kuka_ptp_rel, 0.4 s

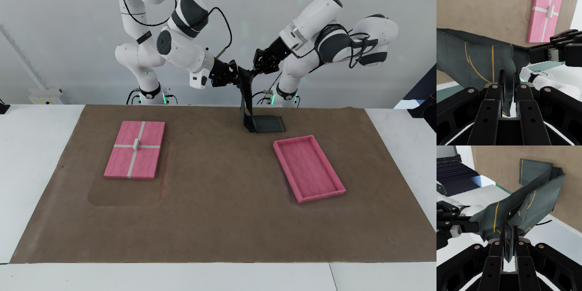R joints -5 -15 36 -121 62 105 2, 321 49 328, -30 72 -63, 4 -65 -76, 11. L joints -102 -72 44 -142 32 118 -77, 302 120 350, 3 -63 -78, 8 -77 63, 12. Camera 1056 -56 894, -58 4 -81, 2 100 3

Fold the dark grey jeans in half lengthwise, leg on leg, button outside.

R: PTP_REL {A1 -0.49, A2 -1.17, A3 -2.31, A4 -5.66, A5 0.09, A6 -0.24, A7 -5.53}
R: GRIP(0.3)
L: PTP_REL {A1 -2.52, A2 4.43, A3 4.69, A4 -2.07, A5 2.76, A6 7.60, A7 -1.26}
L: GRIP(0.0)
